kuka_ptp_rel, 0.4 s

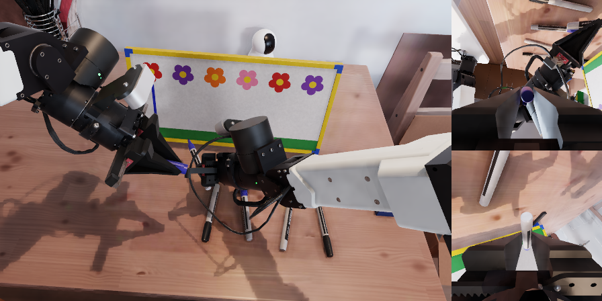R joints 37 115 64 12 -11 26, 383 44 78, 48 64 -61, -43 77 47, 12. L joints -20 93 81 -61 46 60, 284 72 214, -7 -75 -66, 99 3 -13, 15. Camera 2 -11 586, 65 1 -76, 5 -100 3

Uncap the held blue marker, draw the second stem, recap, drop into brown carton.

R: PTP_REL {A1 1.59, A2 4.36, A3 5.40, A4 -1.75, A5 3.79, A6 4.41}
R: GRIP(0.0)
L: PTP_REL {A1 0.56, A2 -0.40, A3 -0.28, A4 -0.05, A5 0.11, A6 0.27}
L: GRIP(0.0)
